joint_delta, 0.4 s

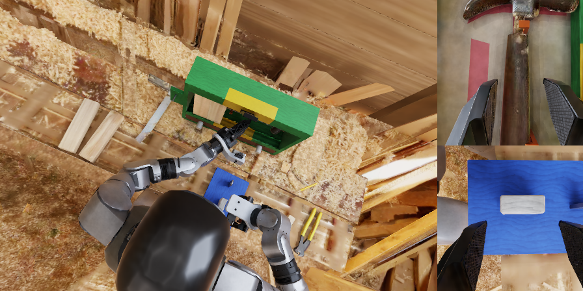R joints -4 -63 19 -42 4 38 64, 143 -116 84, -4 51 -86, 100 4 -2, 60. L joints -36 12 -49 19 58 24 11, 383 -40 128, 90 -43 1, -1 -3 -100, 38. Camera 71 32 857, 28 -3 -96, 46 -87 16

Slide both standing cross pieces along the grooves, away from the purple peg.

R500500500500500500500502 L637539524306468516525501
